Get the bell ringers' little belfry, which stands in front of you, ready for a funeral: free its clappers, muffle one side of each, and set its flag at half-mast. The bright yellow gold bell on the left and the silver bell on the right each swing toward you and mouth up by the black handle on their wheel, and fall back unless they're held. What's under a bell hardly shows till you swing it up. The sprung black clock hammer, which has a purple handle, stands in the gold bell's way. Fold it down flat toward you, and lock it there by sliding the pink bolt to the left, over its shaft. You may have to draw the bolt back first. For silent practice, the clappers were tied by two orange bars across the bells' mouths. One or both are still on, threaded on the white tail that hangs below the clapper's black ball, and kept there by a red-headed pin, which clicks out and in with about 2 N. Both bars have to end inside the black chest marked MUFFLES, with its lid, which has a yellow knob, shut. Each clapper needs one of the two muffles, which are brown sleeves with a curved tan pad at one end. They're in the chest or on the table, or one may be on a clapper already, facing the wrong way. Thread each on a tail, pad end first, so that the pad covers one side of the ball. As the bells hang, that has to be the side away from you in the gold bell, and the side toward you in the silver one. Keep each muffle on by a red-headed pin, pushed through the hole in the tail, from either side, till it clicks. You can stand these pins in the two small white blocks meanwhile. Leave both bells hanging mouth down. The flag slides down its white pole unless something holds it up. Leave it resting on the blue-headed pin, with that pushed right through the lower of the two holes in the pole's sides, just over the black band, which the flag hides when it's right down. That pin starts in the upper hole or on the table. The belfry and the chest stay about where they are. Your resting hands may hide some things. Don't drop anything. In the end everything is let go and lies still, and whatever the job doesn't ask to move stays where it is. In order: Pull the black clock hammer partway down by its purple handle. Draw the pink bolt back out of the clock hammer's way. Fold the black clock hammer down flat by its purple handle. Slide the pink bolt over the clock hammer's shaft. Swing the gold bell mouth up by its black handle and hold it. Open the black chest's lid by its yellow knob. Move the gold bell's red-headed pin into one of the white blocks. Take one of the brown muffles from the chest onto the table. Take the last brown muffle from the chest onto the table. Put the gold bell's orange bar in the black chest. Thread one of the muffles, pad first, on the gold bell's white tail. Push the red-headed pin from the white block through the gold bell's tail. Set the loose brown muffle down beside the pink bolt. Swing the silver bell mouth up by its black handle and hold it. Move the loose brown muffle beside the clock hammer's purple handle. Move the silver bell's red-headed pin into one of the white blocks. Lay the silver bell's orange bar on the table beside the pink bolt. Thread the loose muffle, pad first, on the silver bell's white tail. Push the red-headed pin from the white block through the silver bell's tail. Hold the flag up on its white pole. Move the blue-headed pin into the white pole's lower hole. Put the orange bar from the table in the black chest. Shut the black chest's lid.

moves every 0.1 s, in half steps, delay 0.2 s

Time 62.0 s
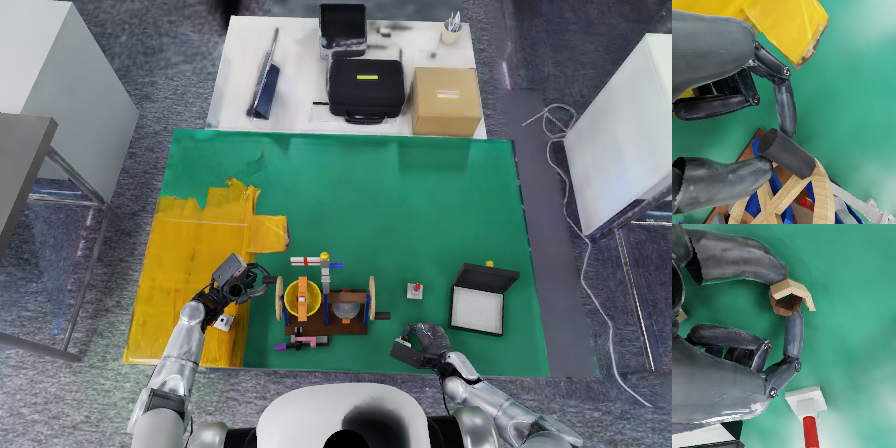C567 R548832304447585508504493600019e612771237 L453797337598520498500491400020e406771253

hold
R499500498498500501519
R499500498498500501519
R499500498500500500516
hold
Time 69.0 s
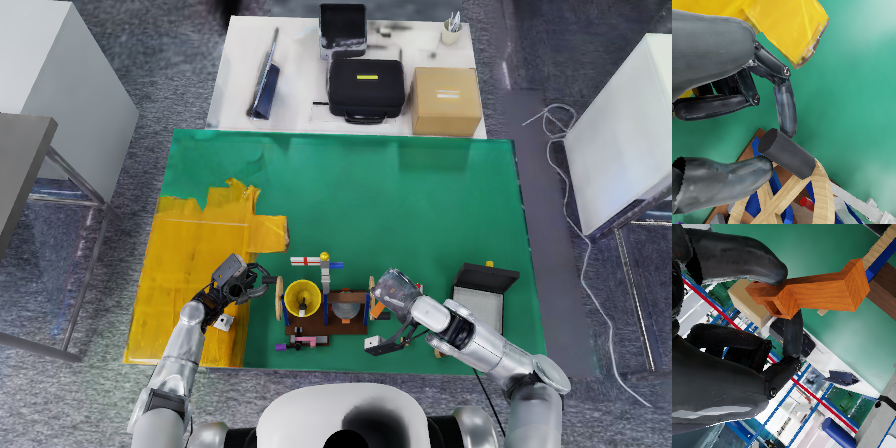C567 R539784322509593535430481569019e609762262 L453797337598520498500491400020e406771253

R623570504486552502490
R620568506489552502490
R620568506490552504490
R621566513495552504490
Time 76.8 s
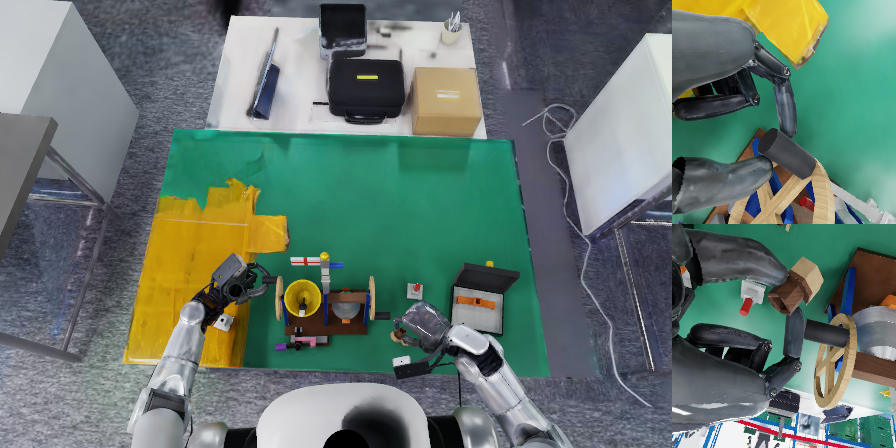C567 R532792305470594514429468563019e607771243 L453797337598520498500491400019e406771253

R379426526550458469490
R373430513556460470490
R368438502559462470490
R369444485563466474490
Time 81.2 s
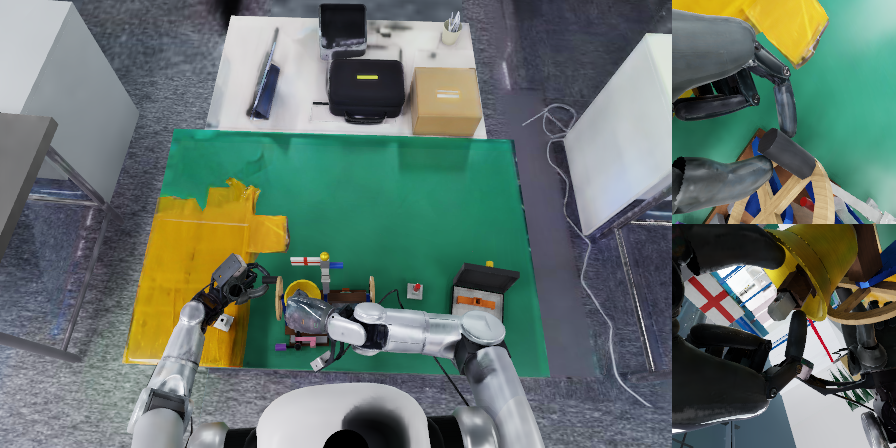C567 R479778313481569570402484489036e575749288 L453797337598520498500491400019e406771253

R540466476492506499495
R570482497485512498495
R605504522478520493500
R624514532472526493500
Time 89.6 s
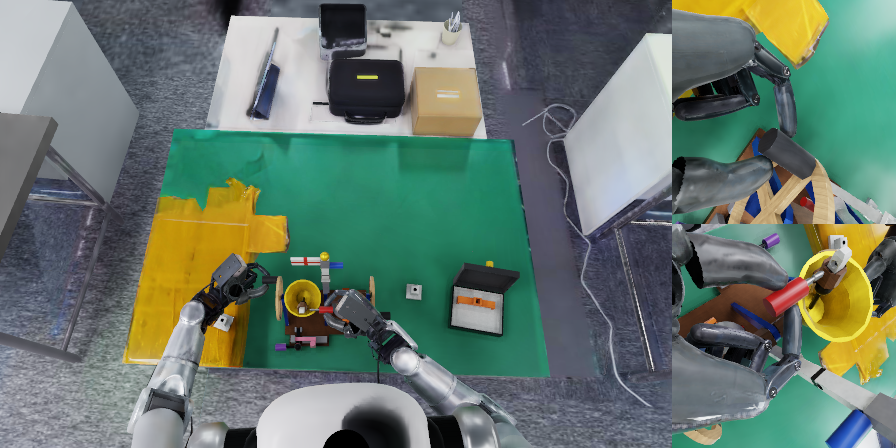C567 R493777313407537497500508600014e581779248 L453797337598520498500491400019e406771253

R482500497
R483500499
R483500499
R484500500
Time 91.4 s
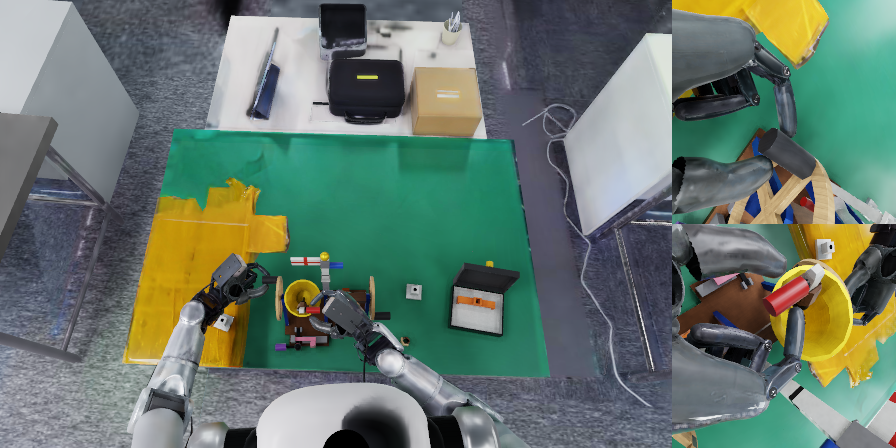C567 R485777313407536498501507600026e575779249 L453797337598520498500491400019e406771253

hold
R516492500
R533486501
R557486498506496495500
R567484492511492491500
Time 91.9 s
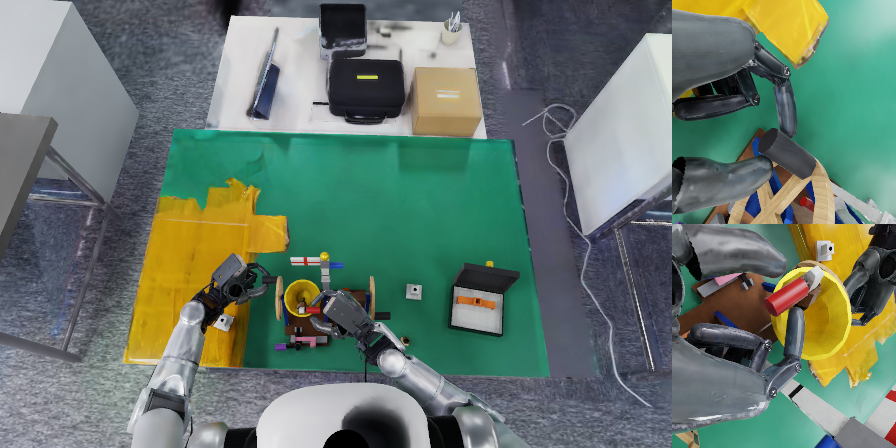C567 R488775312406535498500507600026e579778249 L453797337598520498500491400019e406771253

R584494474526482472512
R594506455543472455512
R609536457542474442507 L502488496
R614560463537480436500 L501476492
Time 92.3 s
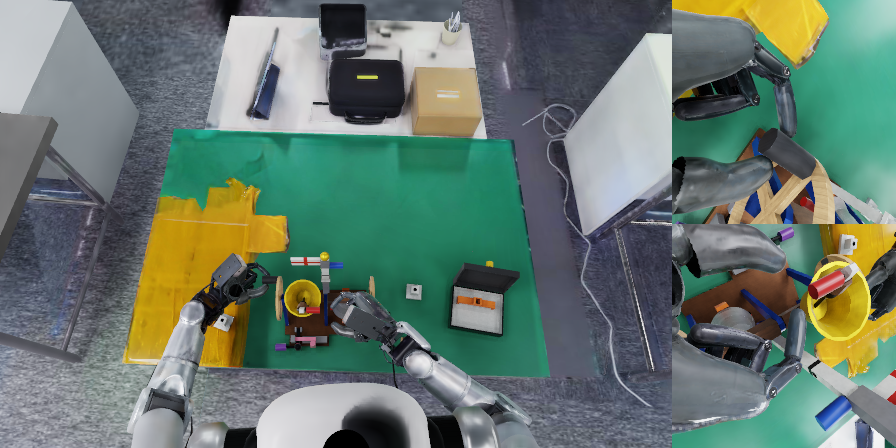C567 R503773307415553494486490598036e596775249 L453797337598520498500491400019e405771252

R612580470533486431500 L501470483
R608590474530488428500 L499468477
R596596476527486428500 L500472470
R585598478524484428500 L501476467
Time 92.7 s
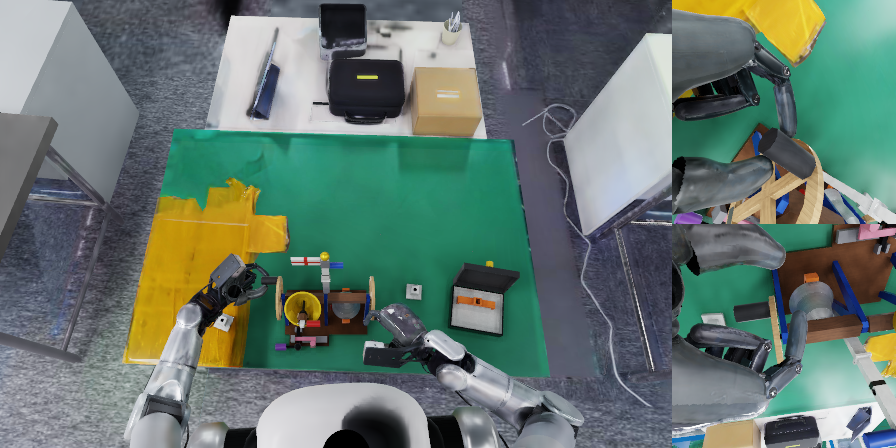C567 R525789300451587504465477591036e615766248 L453792334598520498500491400019e403772248

R568598483524482428500e503500492 L500484463
R555596489524482428500e482518492 L498488462
R531588499523486429500 L500496460
R518582511524486428500 L500502460
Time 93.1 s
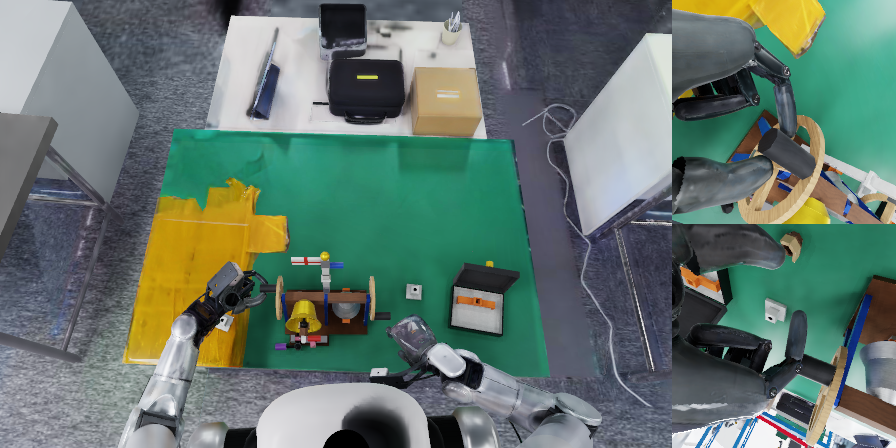C567 R541809297502598520443485581036e618763249 L453789327598521498500491400019e401773241

R503556519521488445500 L500508463
R496538517515492460500e448532501 L498512464
R496518511510498481500e466528482 L499520469
R493510495 L499524472
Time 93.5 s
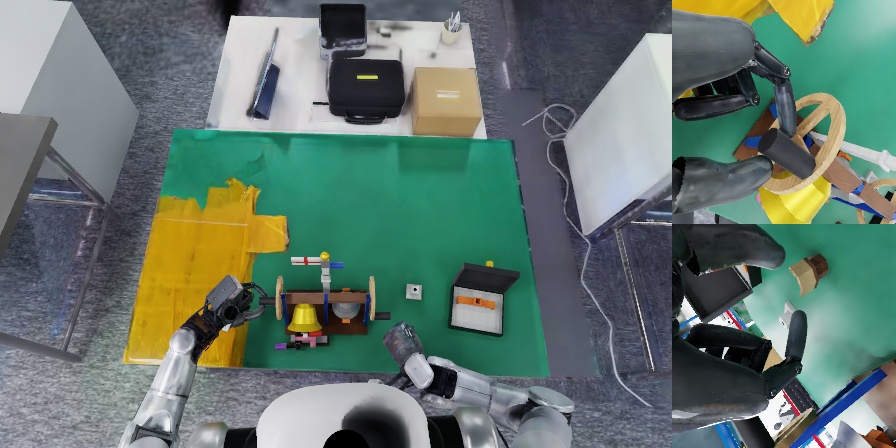C567 R544821301541583537434499575036e610768251 L453791319598521498500491400019e399774234

R502504499 L499528477
L498532480
Re494510478 L499530487
Re492512475 L499528493
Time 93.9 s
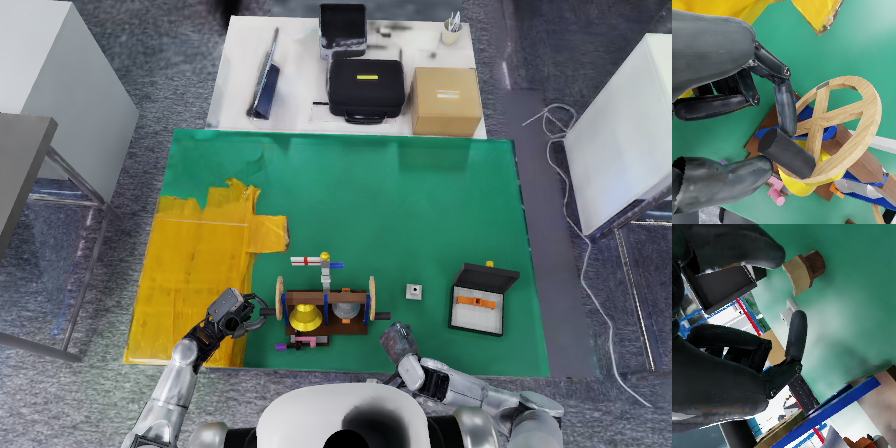C567 R543822301542583537434499575036e607771248 L453797314598520498500491400019e399774230

R499504493 L500516497
L499506498
hold
hold
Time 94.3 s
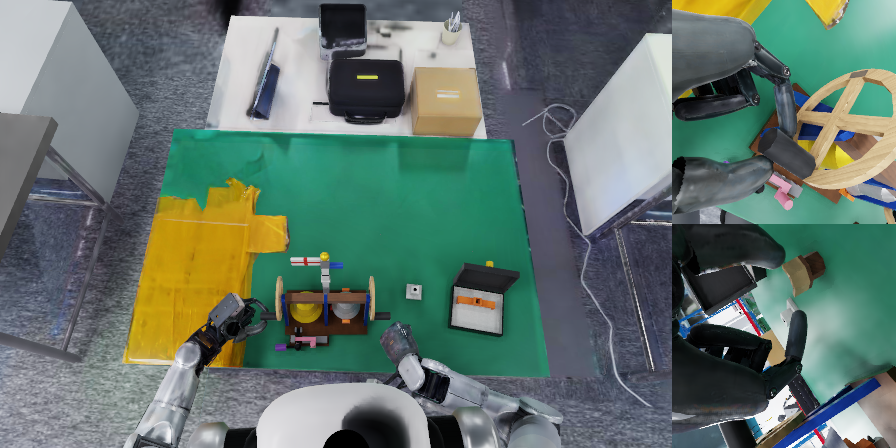C567 R543823300542583537434500575036e606772246 L453800314598520498500491400019e400775230

hold
hold
R509514508498502501500 L500500500500502500523
R519528513497506503500 L500500500500502500523
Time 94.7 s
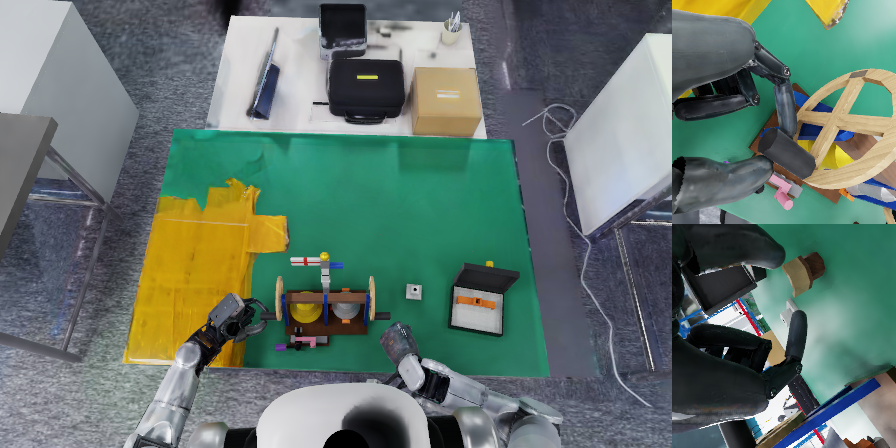C567 R543823300542583537434500575036e606772246 L453800314598520498500491400019e400775230

R526536514496506501496 L484496500501500502516
R525536513 L464492505
R520530514 L447490504503498503500
R516524512 L442492501502500506500
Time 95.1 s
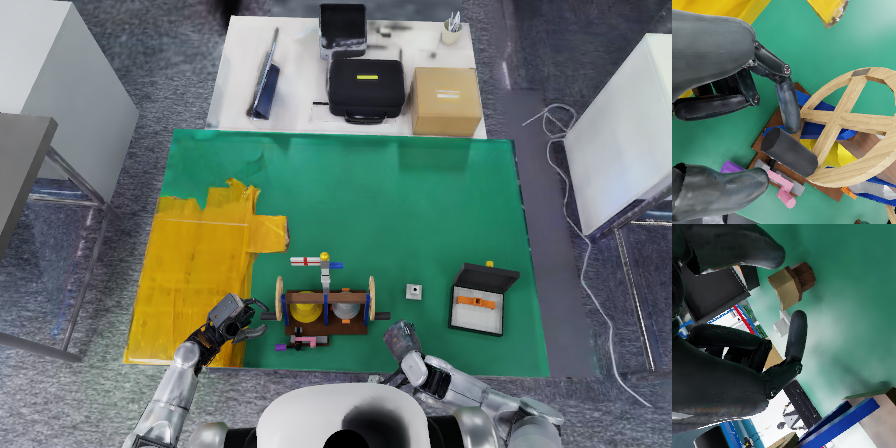C567 R547829303541585534436500577036e606772246 L451799314598520497499492400034e398774229

R509512508 L460516490508502530509
R504504502 L481538482512506553509
R503502500500502500466 L518554466517506565505
R502502499500502500466 L539564460520504571500
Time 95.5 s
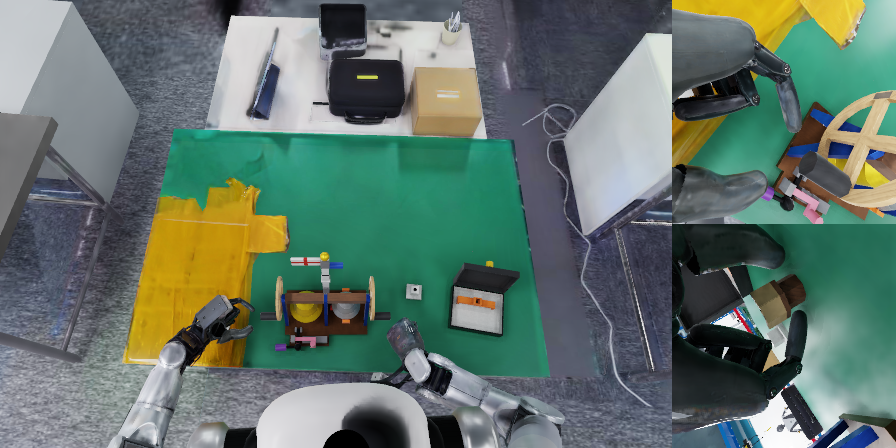C567 R549832304541585534436500577028e606772246 L444804311588547497498498400041e394772227

R500502500500500500485 L560564450521512567500
R500500500500500500485 L567558452523518562500
R500500500500500500485 L555540465518518548500
L543524476514514531500
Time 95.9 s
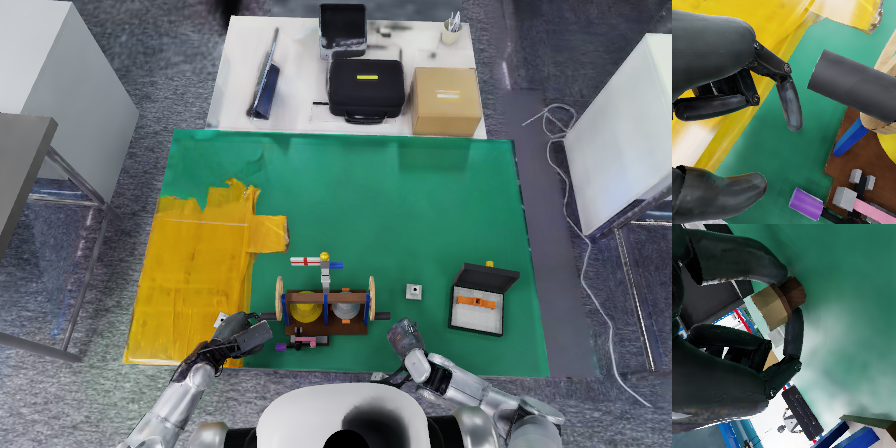C567 R549832304541585534437500577019e606772246 L453817303558582501488510401041e395772224

L519508494508506515500
L508498501
L500496506
L498496504
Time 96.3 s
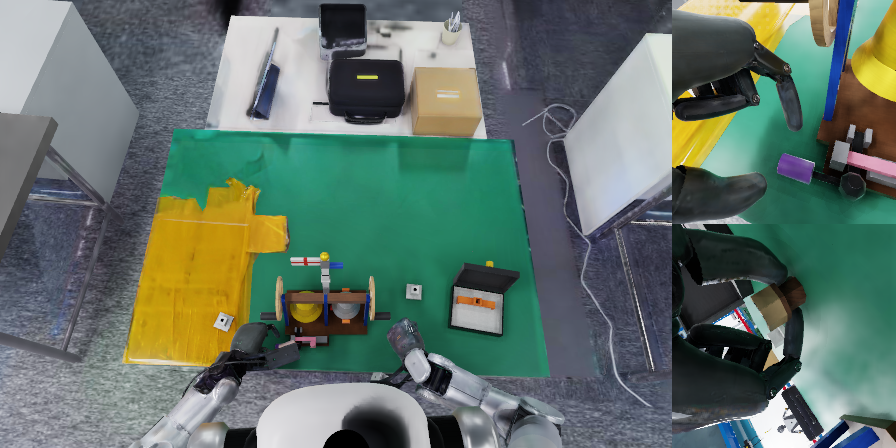C567 R549832304542585534437500577019e606772246 L458820300546589502480513403041e398774224

L498498504
L498498504
L498496504
L498496504
L498498504
L498498504
L498498504
L498496504
L498496504
R500482500 L505508503
R500466500 L510520505
R503460503490504516490 L517530504
R504462502480506531490 L518532505
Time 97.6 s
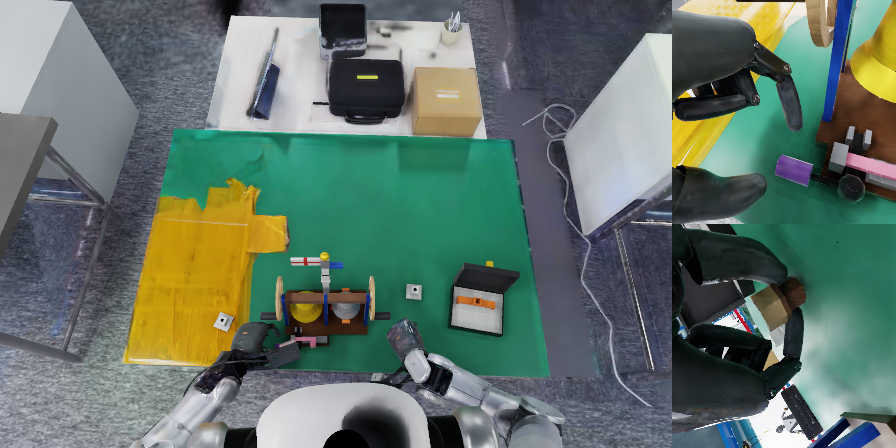C567 R548828304539586532437500578019e609771246 L460823300546589502480513403041e400775224

R511474501469508546490 L515524508
R511486498459510560490 L509514513
R517492501456514562490 L505504517
R517492501457514560490 L502500517
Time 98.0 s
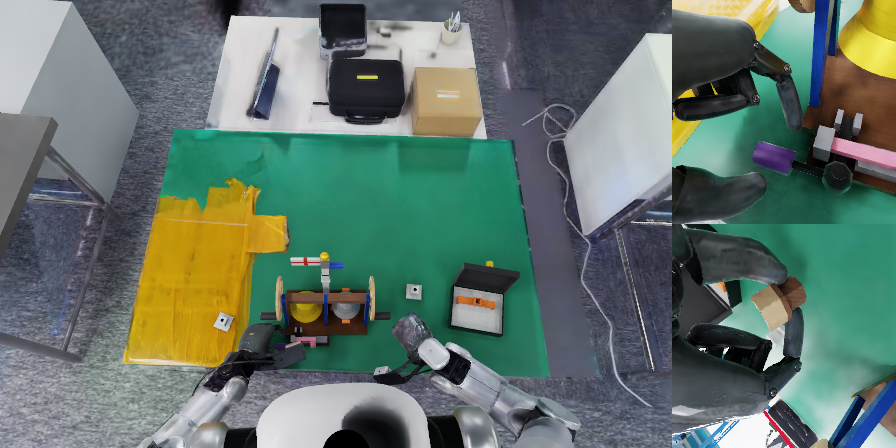C567 R548823303504600505442498581019e614768245 L462828301546589502480513403041e403776226

R514494501456512562490 L502498517
R514494501456512562490 L502494520
R513508502469510543490 L501492523
R505520503481506527490 L501492523
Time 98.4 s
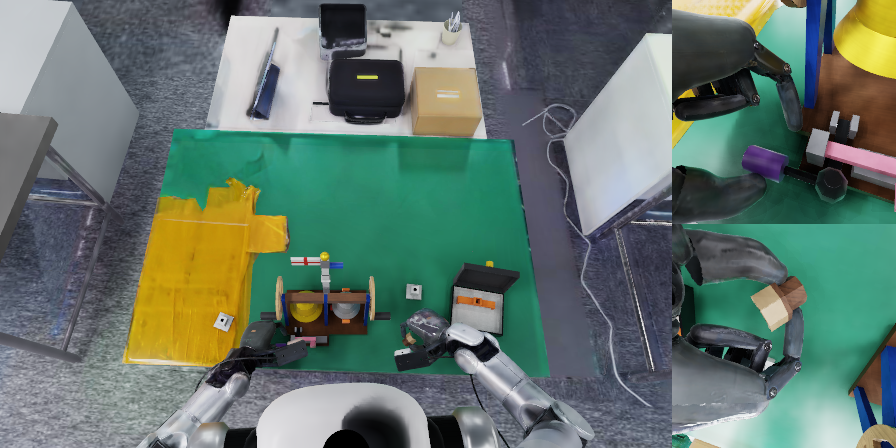C567 R550822302460588476449500586019e615767244 L462829303546589501480511403041e404776228

R498514501491502514490 L501492523
R500504503 L501490523
L503490519
L502490514
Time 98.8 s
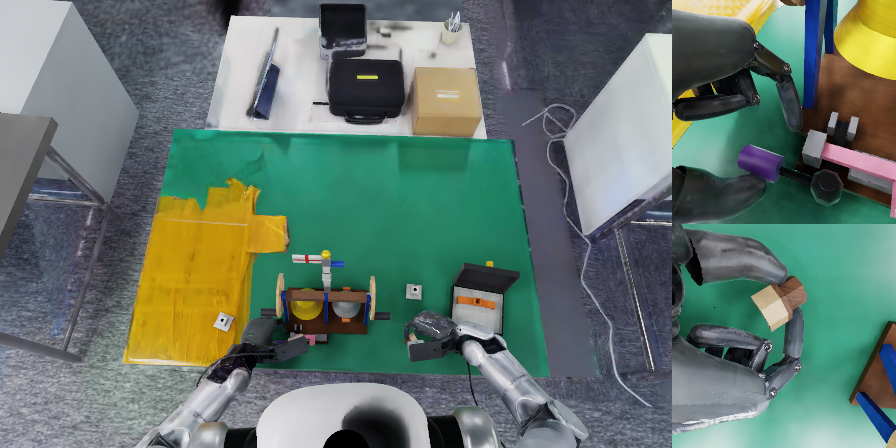C567 R551824302452583471450502587019e614768245 L462829305545589501479511403042e405776230

L502490511
L501490510
L501490510
L501490510
L501490510
L501490510
L501490510
L502492509
